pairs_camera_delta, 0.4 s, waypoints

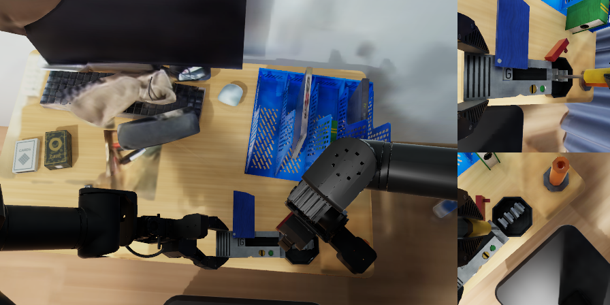R 141 183 891, 0 34 94, -71 66 -24, 22. L -14 225 999, 65 25 72, 0 95 -33, 64. Camera 1071, 0 -34 -94

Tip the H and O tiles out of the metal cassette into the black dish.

R: position x=+0 y=+0 z=+0 rotation rx=+0.2 ry=-0.2 rz=-0.5 grip=-22 | L: position x=-5 y=+1 z=+0 rotation rx=-0.5 ry=-0.1 rz=+0.7 grip=-41
